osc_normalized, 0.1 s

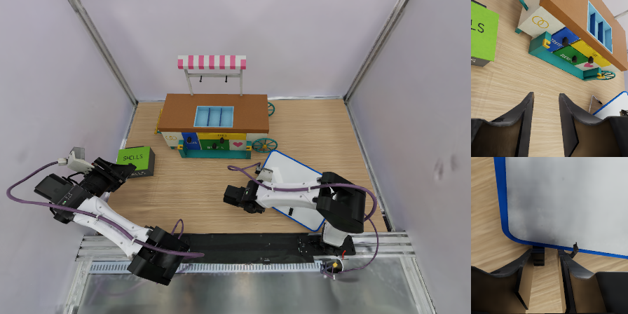R 167 -57 25, 51 -21 -83, -35 -94 2, 29. L 211 378 244, 92 -20 -34, 9 -74 66, 28. Camera -116 13 863, 51 2 -86, -1 -100 -2

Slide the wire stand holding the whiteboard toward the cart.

[-0.012, 0.000, 0.069, 0.014, -0.010, 0.017, 0.32, 0.000, 0.000, 0.000, 0.000, 0.000, 0.000, 0.36]
